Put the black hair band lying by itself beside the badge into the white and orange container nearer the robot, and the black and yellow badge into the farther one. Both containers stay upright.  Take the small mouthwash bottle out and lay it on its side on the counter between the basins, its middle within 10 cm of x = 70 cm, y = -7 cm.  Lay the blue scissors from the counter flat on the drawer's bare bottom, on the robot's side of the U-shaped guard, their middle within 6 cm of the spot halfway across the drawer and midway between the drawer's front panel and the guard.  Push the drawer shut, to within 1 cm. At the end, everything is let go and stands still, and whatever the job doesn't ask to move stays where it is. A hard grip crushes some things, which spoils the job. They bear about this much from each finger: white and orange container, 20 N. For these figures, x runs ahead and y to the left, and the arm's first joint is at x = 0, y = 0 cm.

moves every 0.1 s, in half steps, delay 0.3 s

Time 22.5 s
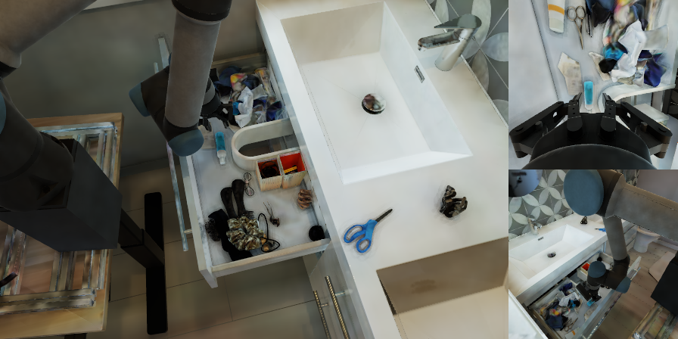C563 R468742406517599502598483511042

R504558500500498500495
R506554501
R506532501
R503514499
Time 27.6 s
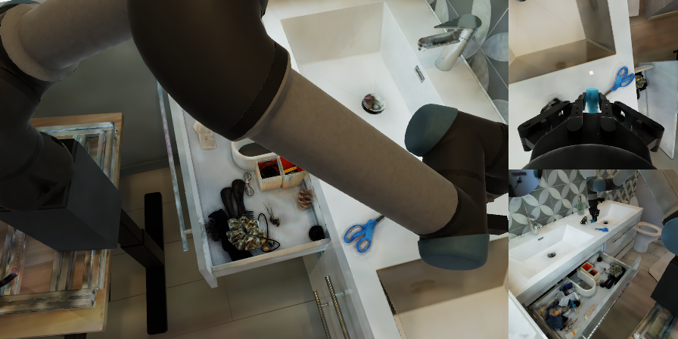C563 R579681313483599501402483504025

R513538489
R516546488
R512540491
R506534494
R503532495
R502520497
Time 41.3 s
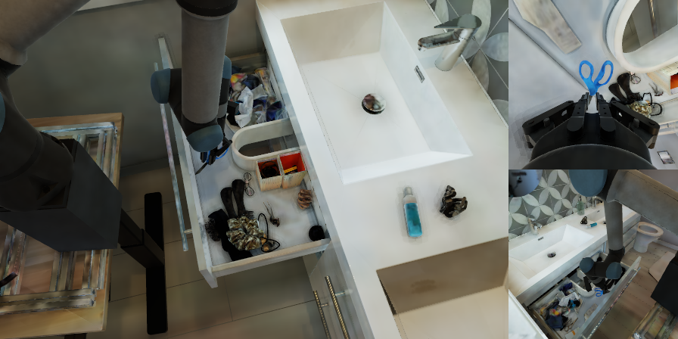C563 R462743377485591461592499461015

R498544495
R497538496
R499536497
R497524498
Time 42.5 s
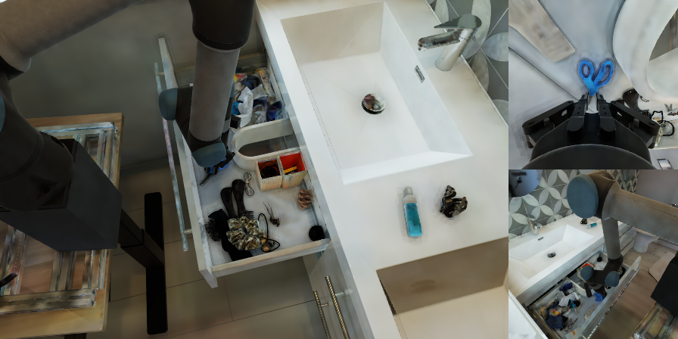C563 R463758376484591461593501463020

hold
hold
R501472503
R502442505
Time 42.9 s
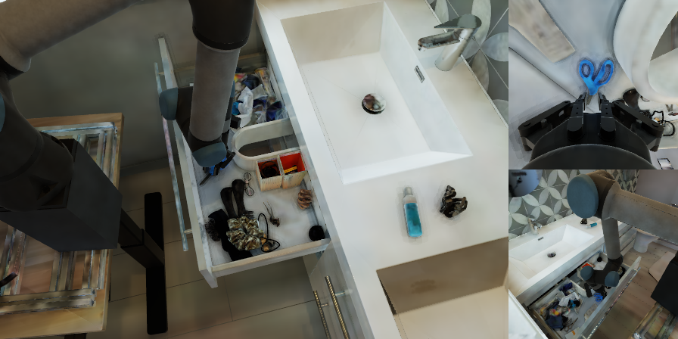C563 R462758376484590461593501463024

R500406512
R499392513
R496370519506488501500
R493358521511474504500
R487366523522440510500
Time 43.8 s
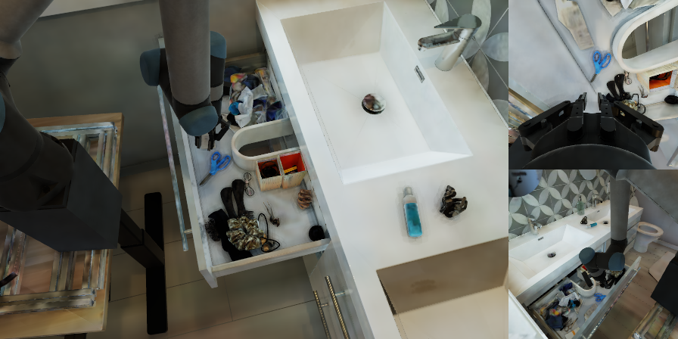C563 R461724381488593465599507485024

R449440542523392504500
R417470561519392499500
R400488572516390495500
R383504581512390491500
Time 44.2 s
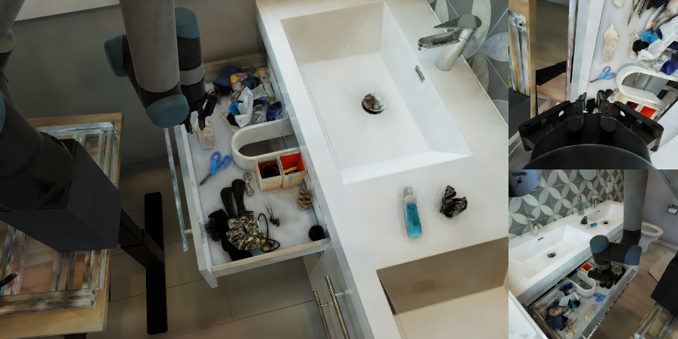C563 R456708385500598479586511550024

R381508582509390489500
R383518581503394486500
R385528578503396483500
R424570554501428487500
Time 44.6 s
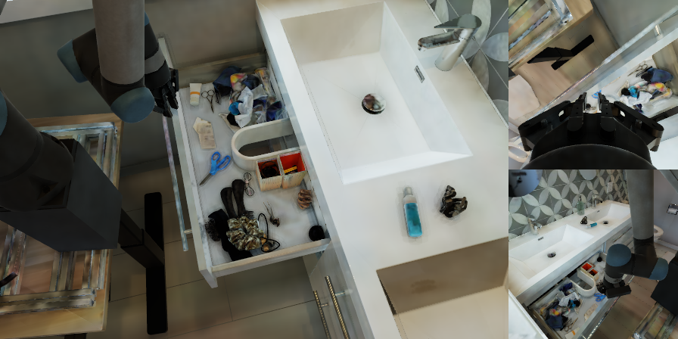C563 R438706398514599493534502594024

R463606530499462493500
R501608507499492497500
R507584504
R515556502
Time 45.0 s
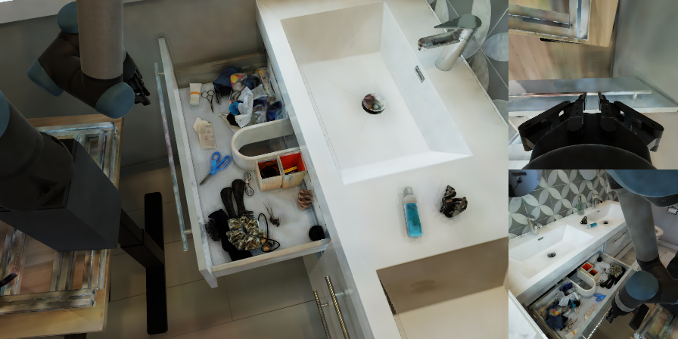C563 R421713410523597505479500598024

R520550505
R514528503
R507512504
hold
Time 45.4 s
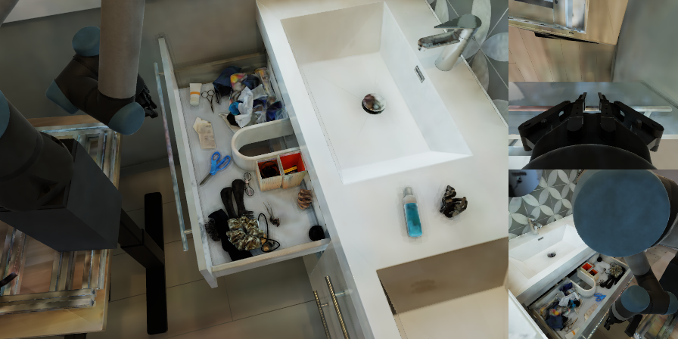C563 R423728411524597506477500597024

hold
R506500501
R512500502
R518500505
R519500506
R521498507
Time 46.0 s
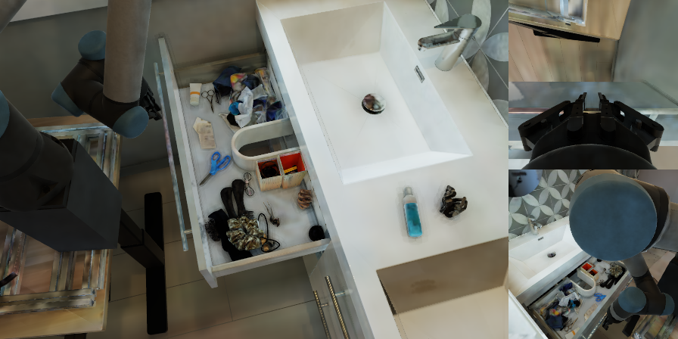C563 R424731411524597505477500597024

R521498507
R531498510
R541498514
R561498518
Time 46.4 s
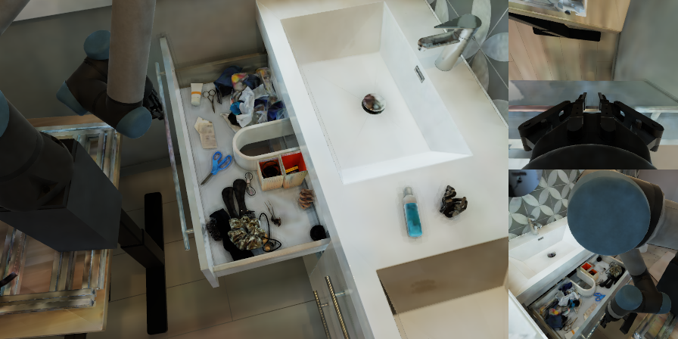C563 R427731412523597505477500597024

R573496521
R594496525
R604496527
R614496530
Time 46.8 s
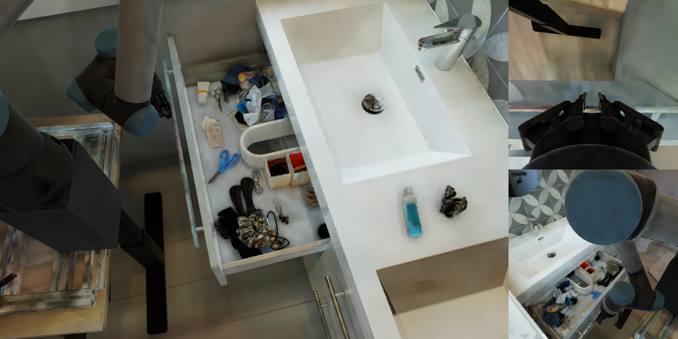C563 R434731413523597505477500597024

R616496531
R619496530
R620496531
R619496530
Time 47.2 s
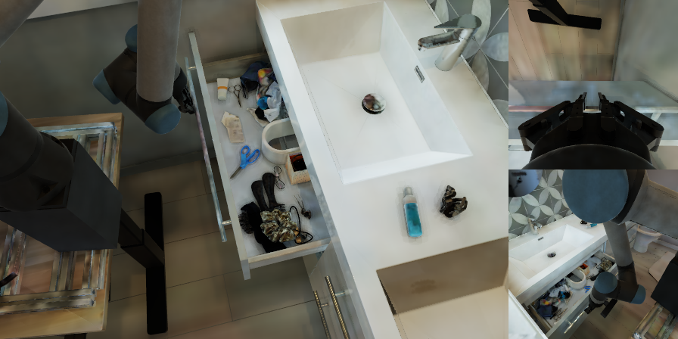C563 R451731417523597505477500597024

R619494530
R611494528
R604494527
R592496524
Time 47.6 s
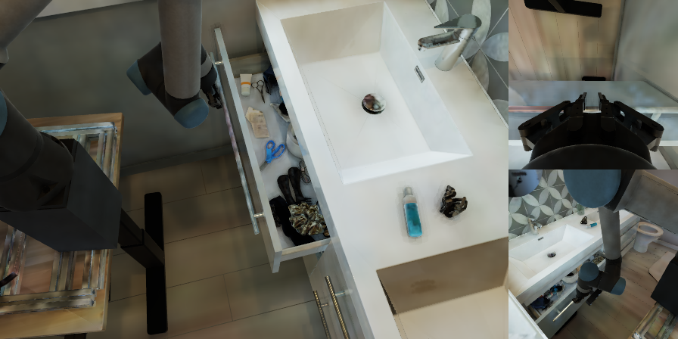C563 R472731422523597505477500597024

R584496522
R570494519
R558496514
R544496511
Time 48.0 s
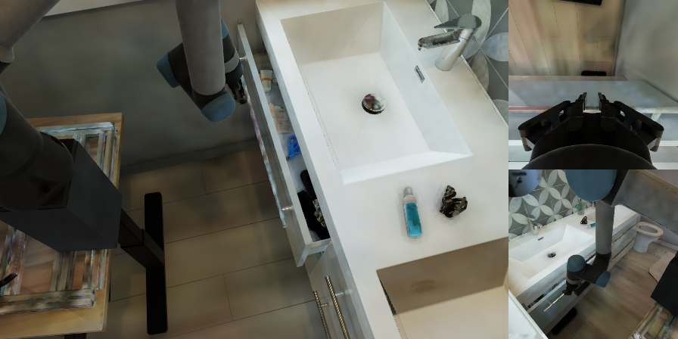C563 R489731426523597505477500597024

R536496509
R528498507
R527498506
R519498504
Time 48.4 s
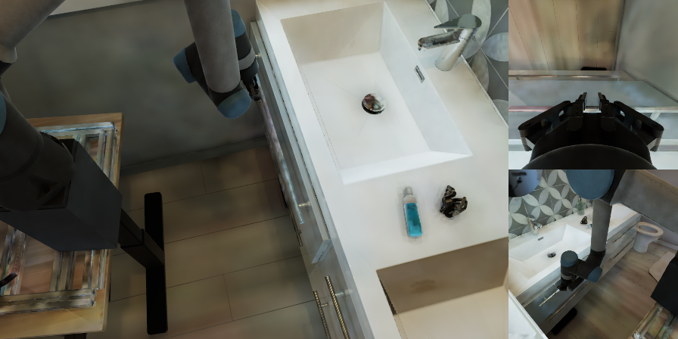C563 R498731429523597505477500597024

R510498503
R503500502
hold
hold
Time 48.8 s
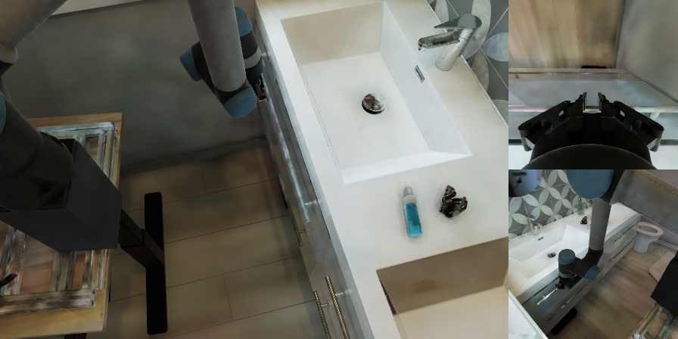C563 R502731430523597505477500597024

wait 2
R473490494
R446482486
R421452481500500500528
R418428482500500500528
R431420484500500500540
R447432488500500500531
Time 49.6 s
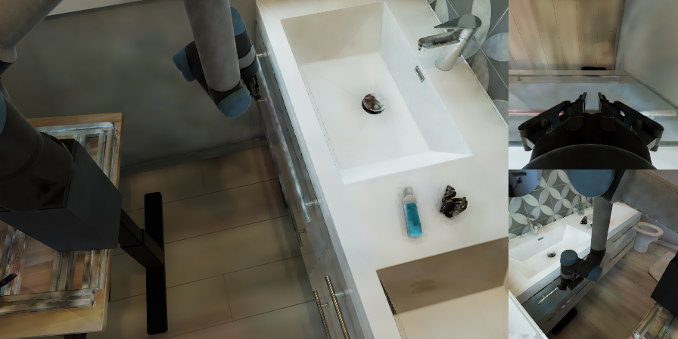C563 R496729428523597506477500597025

R475462495500500500519
R489480499500500500508
hold
hold
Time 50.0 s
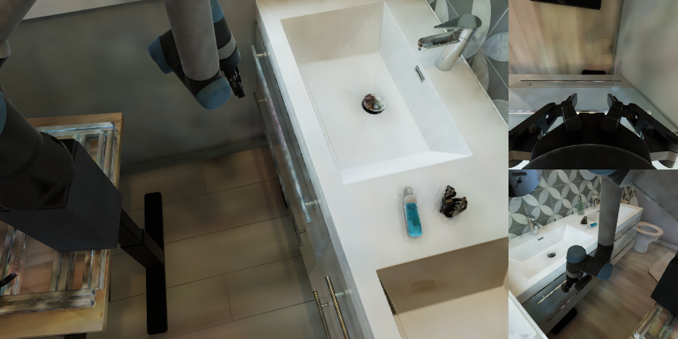C563 R485717425523597506477500597066

hold
hold
hold
hold
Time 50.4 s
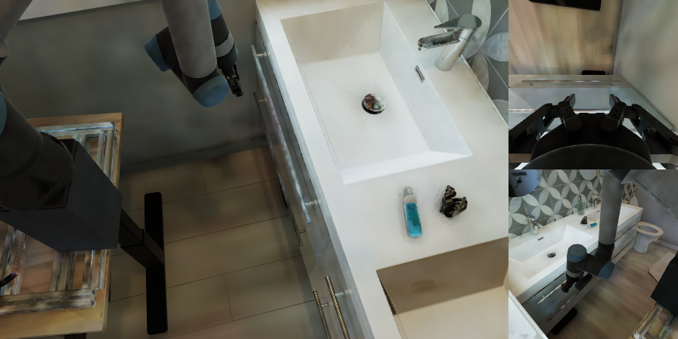C563 R484716425523597506477500597070

hold
hold
hold
hold
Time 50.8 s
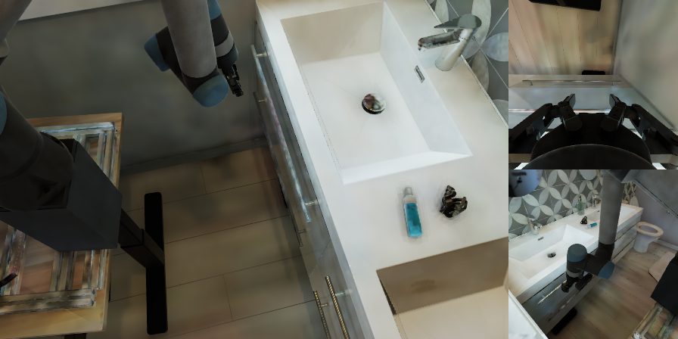C563 R484716425523597506477500597070

hold
hold
hold
hold
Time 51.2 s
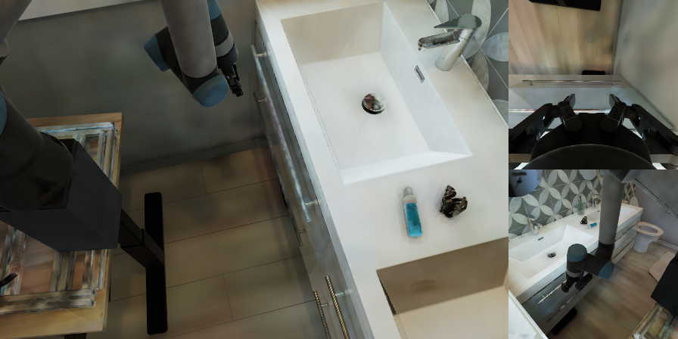C563 R484716425523597506477500597070

done
